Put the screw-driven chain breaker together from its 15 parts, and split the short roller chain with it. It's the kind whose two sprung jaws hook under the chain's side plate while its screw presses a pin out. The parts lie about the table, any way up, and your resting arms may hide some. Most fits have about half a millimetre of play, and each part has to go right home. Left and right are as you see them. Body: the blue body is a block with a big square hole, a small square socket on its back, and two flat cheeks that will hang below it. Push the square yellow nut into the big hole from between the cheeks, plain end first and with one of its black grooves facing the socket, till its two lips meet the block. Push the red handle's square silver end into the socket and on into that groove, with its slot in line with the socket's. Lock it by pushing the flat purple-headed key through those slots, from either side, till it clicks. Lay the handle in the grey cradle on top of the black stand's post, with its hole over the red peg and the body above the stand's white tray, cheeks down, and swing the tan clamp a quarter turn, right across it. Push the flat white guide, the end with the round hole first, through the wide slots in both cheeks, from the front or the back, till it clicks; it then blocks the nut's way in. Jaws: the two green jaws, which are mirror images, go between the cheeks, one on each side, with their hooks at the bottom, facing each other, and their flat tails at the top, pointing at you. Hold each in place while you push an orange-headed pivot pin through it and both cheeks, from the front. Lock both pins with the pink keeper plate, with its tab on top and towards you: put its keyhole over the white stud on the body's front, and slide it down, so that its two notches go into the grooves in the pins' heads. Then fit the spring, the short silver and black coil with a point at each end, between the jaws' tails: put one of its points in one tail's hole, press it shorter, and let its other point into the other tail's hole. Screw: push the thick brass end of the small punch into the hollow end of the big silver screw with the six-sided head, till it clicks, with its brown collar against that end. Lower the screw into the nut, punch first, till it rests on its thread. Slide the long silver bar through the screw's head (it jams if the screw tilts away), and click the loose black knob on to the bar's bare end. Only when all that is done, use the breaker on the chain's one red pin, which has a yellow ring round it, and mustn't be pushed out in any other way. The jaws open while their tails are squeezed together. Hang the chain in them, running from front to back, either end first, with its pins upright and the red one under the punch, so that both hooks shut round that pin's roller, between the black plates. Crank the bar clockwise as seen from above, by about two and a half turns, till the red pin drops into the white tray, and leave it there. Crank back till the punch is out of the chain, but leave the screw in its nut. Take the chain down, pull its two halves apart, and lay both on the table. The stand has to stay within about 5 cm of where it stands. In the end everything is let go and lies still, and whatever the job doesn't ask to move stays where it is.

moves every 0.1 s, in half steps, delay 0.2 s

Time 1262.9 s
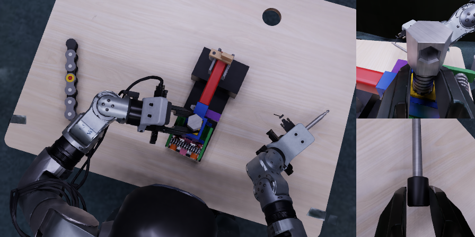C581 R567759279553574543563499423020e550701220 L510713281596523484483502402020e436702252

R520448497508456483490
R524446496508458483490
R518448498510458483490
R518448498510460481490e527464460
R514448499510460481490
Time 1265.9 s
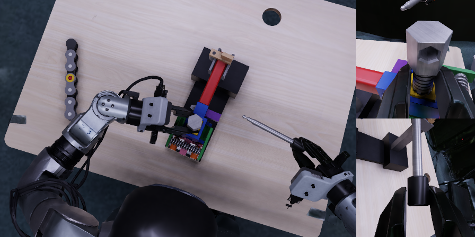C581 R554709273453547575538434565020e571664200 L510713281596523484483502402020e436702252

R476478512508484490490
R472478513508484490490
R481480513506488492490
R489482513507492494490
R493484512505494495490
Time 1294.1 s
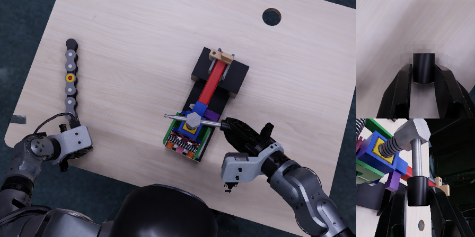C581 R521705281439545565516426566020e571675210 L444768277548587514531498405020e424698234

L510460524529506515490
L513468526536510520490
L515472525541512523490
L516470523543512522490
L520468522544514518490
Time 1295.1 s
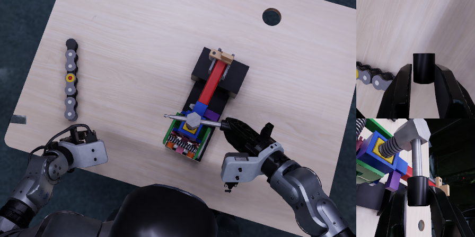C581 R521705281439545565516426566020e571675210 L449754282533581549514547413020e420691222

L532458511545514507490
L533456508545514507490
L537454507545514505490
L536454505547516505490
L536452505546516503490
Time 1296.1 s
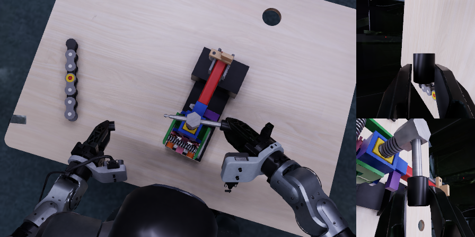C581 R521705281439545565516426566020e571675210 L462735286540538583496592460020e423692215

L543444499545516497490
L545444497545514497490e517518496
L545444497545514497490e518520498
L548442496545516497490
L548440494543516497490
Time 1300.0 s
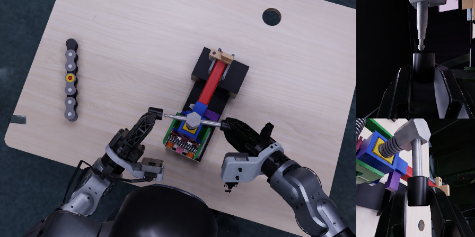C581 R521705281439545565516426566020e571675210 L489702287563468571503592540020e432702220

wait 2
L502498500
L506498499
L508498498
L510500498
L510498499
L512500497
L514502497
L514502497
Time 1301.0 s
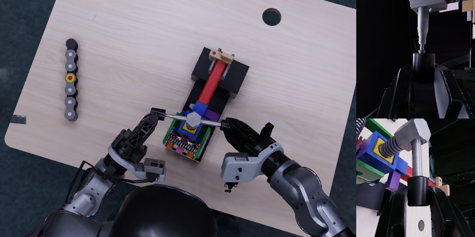C581 R521705281439545565516426566020e571675210 L490702286563467570503592540020e432703220

L510502499
L504502501
hold
hold
hold
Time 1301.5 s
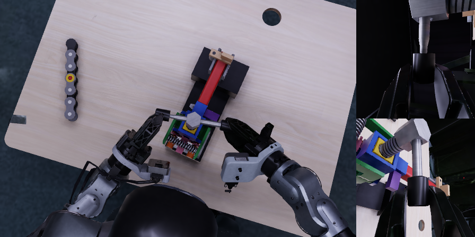C581 R521705281439545565516427566020e571675210 L492702286563467570503592540020e433704220

R498498499 L504502499
R495498497500498502490 L507504496498502500490
R493496498 L511504495
R493496498 L513504495
R493496498 L513504495
R493496498 L513504495
R493496498 L512502497
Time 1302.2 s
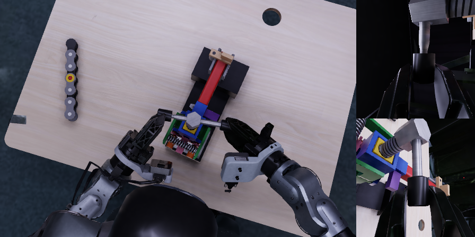C581 R521705281439545565516427566020e571675210 L494702286563467570503592540020e434704220

R491494496501496504490 L513504495
R486492495503494503490 L514504490496506501490
R482490494503492505490 L517504487496508501490
R480490493503492505490 L519504487496510499490
R480490493501492506490 L517504487498510499490
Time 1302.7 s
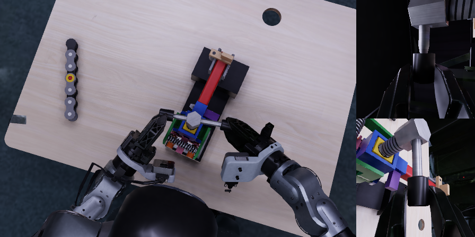C581 R522705281440545566516427566020e571675210 L494702286562467572502592540020e435705220

R480490493501492506490 L517504487498510499490
R484492494501494504490 L514504488498508500490
R486494495501494504490 L512504491498508500490
R491496496500496502490 L509504494498506500490
R493498498 L507504494
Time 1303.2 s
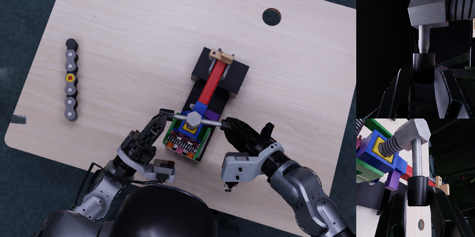C581 R522705281440545566516426566020e571675210 L494702286562467572502592540020e435705220

R495498497500498502490 L505504495
R495498497 L507504494
R493498498 L507504496
R493498498 L507504496
R493498498 L507504494
R493498498 L507504494
R493498498 L507504494
R493496498 L507502494
R493498498 L507504494
R493498498 L507502494
R493498498 L507502494
R493498498 L507502494
R493498498 L507502494
R495498497 L507502494
R493496496 L506500492498502500490
R491494496500496502490 L504496491
R488494495 L501492489
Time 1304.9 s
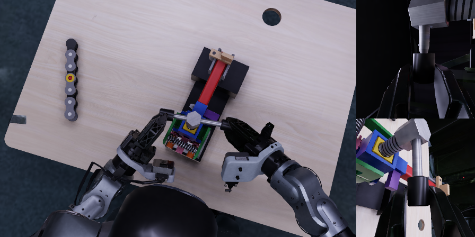C581 R522705281439545566516426566020e571675210 L494702286562468571503592540020e435705220

R486492495501494504490 L501490489500502502490
R487492497503496503490 L504490491
R489492497503496503490 L506490492
R489492499 L506492492501500498490
R489492499 L506492492499498494490
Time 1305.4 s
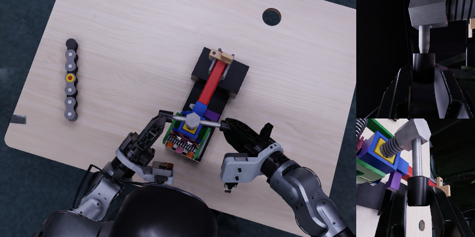C581 R521705281439546565516427566020e571675210 L494702285562471572500593537020e434704219

R489494497 L506492492500498498490
R489494497 L506492492503500505490
R489492499 L506490492510506506490
R489494497 L506490492514512505490e481496523
R489494497 L507492494510514498490e482496525
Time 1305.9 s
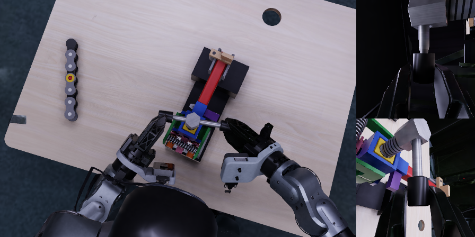C581 R521705281439546565515426566020e571675210 L494702285561472575498593536020e435704218

R489494499 L507492494504514491490
R489494499 L506494492497508486490
R489494497 L506494492493502487490
R489494497 L506494492496500493490
R489494497 L506492492504498499490
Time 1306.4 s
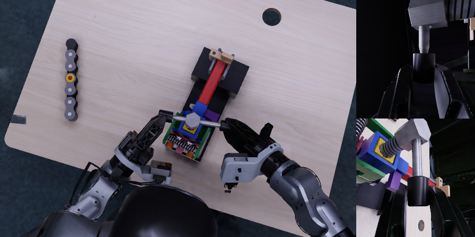C581 R521705281439546565515426566020e571675210 L494702285564470571501592538020e432703221

R486492495501496506490 L508492492506502500490
R483490496501494506490 L512492489504504501490
R478488495502492508490 L513492486504508499490
R476486494502492508490 L517492485504510499490
R473486492504490509490 L519492485503510497490
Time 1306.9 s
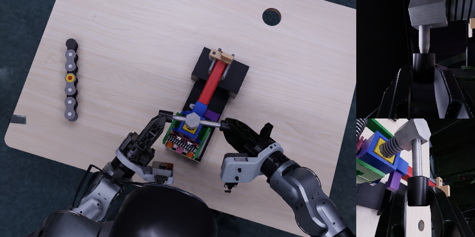C581 R521705281439546565515426566020e571675210 L494702285562471573500593537020e433704220

R471484491504490509490 L520494482501512498490
R471484491504490509490 L520494482501512498490
R471484491504490509490 L520494482501512498490
R475486492504492507490 L516494483501510498490
R480488493504492507490 L513494486501508498490
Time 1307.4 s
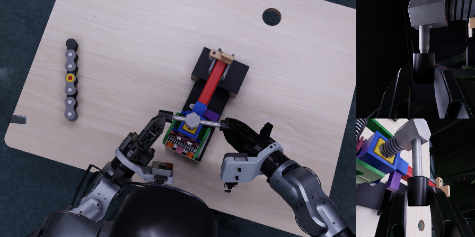C581 R521705281439546565515426566020e571675210 L494702285562471572500593538020e433703220

R482490494503494505490 L512492489501506498490
R486492495501496506490 L510492489503506497490
R486492495501496506490 L510492489503506497490
R489492497501496506490 L506492492503504497490
R491494498501498504490 L505492495
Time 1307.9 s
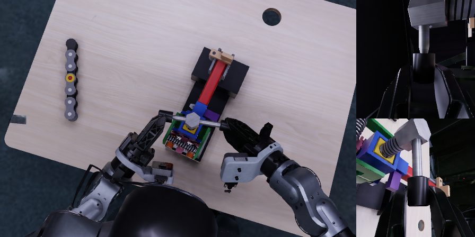C581 R521705281439546565515426566020e571675210 L494702285562471573499593537020e433703220

R496496499 L503492495503502497490
R498498500500500502490 L500492498
L500490498e496498507
L500492498
L499492496
L500492498
L500490498
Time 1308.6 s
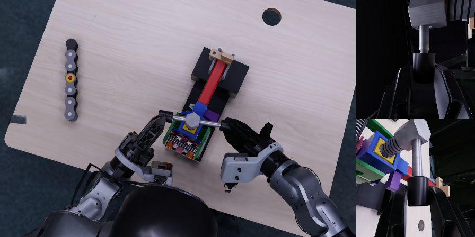C581 R521705281439546565515426566020e571675210 L494702285563471572500593537020e432703221

L500490498
L500492498
L500492498
L500492498
L500492498
L500490498
L500492498
L501492498
L501492498
L500492498503498497514
L500492498503500497513
L500492498504500499511
L497498503
L495498505
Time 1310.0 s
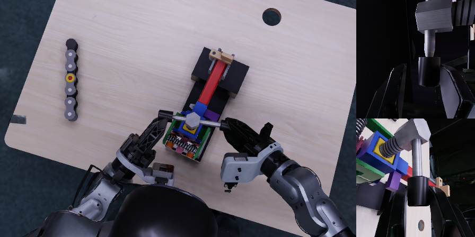C581 R521705281439546565515426566020e571675210 L494701284564469571502592538031e433703221

L495500505
L495500505
L495500505
L495500503
L495500503
L495500503
L495500505
L495500505
L495500505
L495500503
L495500503
L497500505
L497500503
L497500503
L497500503
L497500503
L497500503
L497500503
L497500503
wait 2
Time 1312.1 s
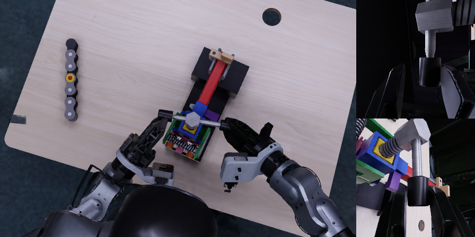C581 R521705281439545565516427566020e571675210 L494701284564469571502592539032e432703221

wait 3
R500500498500500500514
R500500498500500500513
R504504499500500498510
R524520506494508491500
R524520506494508491500
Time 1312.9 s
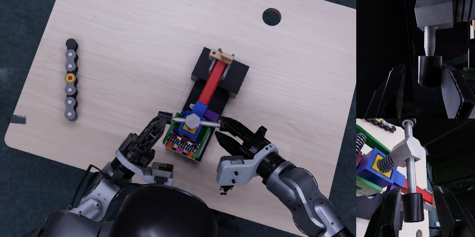C581 R518702280435540564517425564031e571675210 L494701285563470571501592539032e432703221

R526520506494508491500
R526520506493508489500
R526520506493508489500
R526520506493508489500
R526522504493508489500
R526522504494508491500
R521516503496506493500
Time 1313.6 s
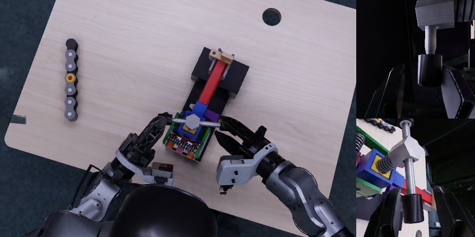C581 R518702280435540564517425564031e571676210 L494701285563469571501592539032e432703221

R519516503496506493500
R519514503496504493500
R517514504496504493500
R517514504496504493500
R517514504496506493500
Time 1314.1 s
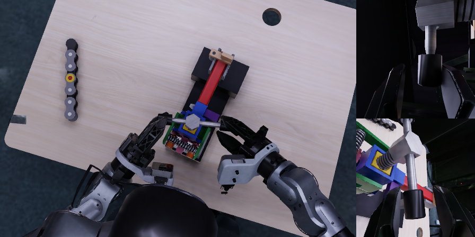C581 R518703280436541564517426565031e571675210 L494701285563469571501592539032e432703221

R517514504496506493500
R517514504496506493500
R515512502496504493500
R515512502497504495500
R513510501497502495500
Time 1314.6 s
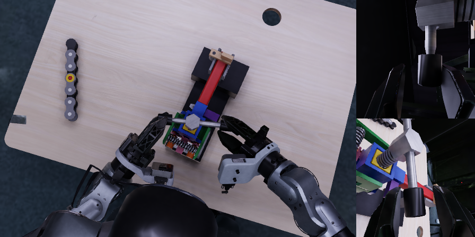C581 R519703281436542565517426565031e571675210 L494701285563469571501592539032e432703221

R513508501
R513510501497504495500
R513508503499504496500
R511508503
R511508501
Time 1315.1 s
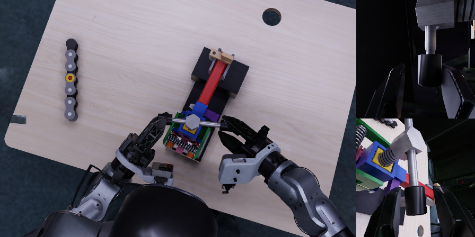C581 R519703281437543564517426565031e571675210 L494701285563469571501592539032e432703221

R511510501497502495500
R511510501497502495500
R513510501497504495500
R513510501497504497500
R513510501497504497500
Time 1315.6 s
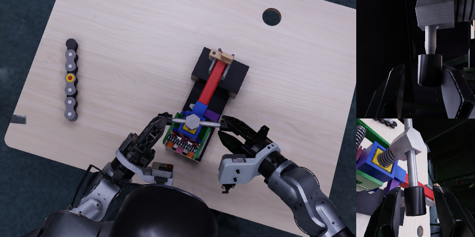C581 R519703281436542564516426565031e571675210 L494701285563469571501592539032e432703221

R511508501
R511510501
R511510501497504495500
R514498490500500498500 L494504491
R517486479500498500500 L487508483
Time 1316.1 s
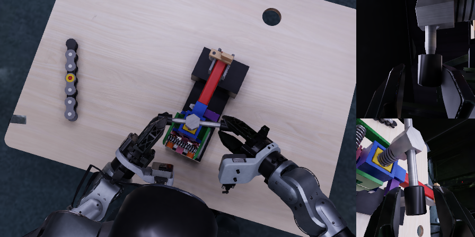C581 R519703281437543565517426565031e571674209 L494701285563469571501592539032e432703220

R529484462 L481512476
R536486454 L480512476
R523516451500500500515 L472518472498498500500
R505540455502500500515 L465524468496498499500
R497538472501500498509 L472518478
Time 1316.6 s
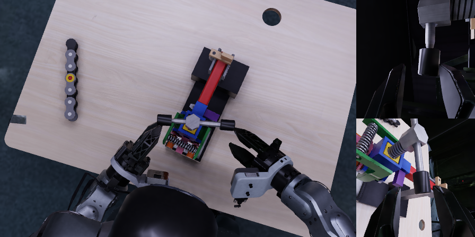C581 R524702274436543564517426566035e572668204 L491702280563469571502592539032e431701218

R488550470501498496500 L473522499489492490500
R479560466503496497500 L468530512481488482500
R481560468503496495500 L470532514481488482500
R482556471511490495500 L469534516477488481508
R481556472517482496500 L466536519473484476508
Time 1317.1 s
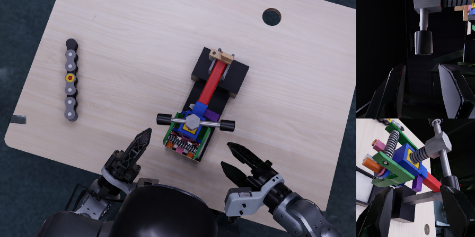C581 R521709267434538565517423562047e570671200 L485706278558469576507594534032e430699214

R472560470524476498500 L461542524470482471505
R467564467524474496500e475560500 L459544525470480471500
R461562467524474496500e472560505 L459546525468482471500
R459564467524474496500 L459546525468482471500
R455564468526474496500 L459544525467482469500
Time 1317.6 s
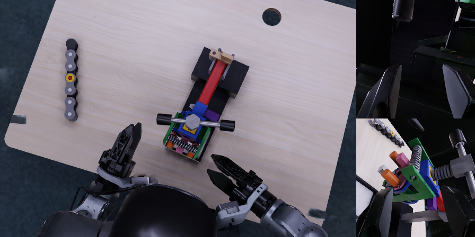C581 R513718263425524561511413547047e566683200 L478713283543474587522596518040e432700214

R450564467524472496500 L459544525469480469500
R446566466523472494500 L459544525467480469500
R440564468524472496500 L458546523468482471500
R438566468524474496500 L458546523468482471500
R435566471526474496500 L460544522470482471500
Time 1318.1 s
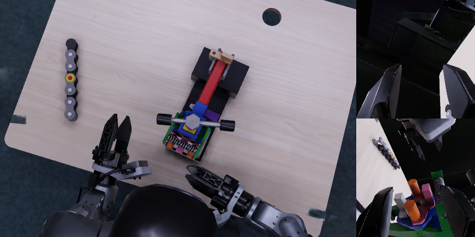C581 R502727260414509550505404526047e559694206 L470722289525486596543590502040e434702214

R458554473517482494500 L471532516478488479500
R454548474515482494500 L471532516478488479500
R447548478517482496500 L468538519476486477500
R442542482517482496500 L460544522470482472500
R460542479513484493500 L458544523468482471500
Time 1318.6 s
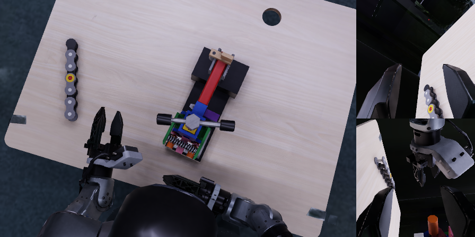C581 R489735257407500537503400508047e551702213 L463728293514500599559580492040e435703215

R481532482504490493500 L458544523467482469500
R492522484501494496500 L458544523469480469500
R499516486 L456544521469480469500
R497512488 L456546521468480471500
R497512486 L454546522468480471500
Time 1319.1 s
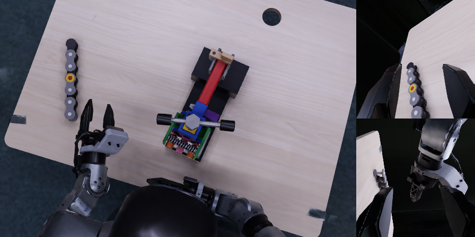C581 R482739256405498530503400501047e544705218 L456737298503520598577562485040e436704217

R497510488 L456546521468480471500
R497510488 L453546520467480469500
R495510487 L453548518467480469500
R495510489 L455546520467480469500
R497510488 L453546520468480471500
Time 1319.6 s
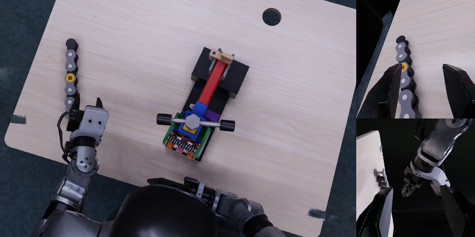C581 R482740256405498530502400501047e544705218 L448745304497541591591539485040e437706221

R497510488 L453544518468480471500
R495510489 L456542515470482472500
R495510489 L465532509478486479500
R497510488 L471526507482488484500
R497512488 L475520506484490485500
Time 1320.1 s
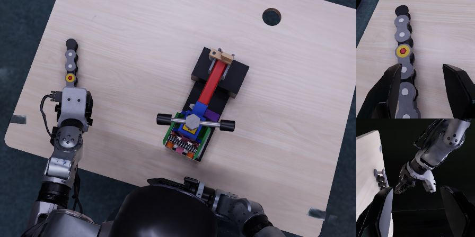C581 R482739256405498530502400501047e544705218 L440754308497560580598516492040e437707229

R497510488 L475518508486490487500
R497512488 L477516506489492488500
R495510487 L481512507492492492500
R497510488 L483508506492494492500
R497510488 L485508506492494494500
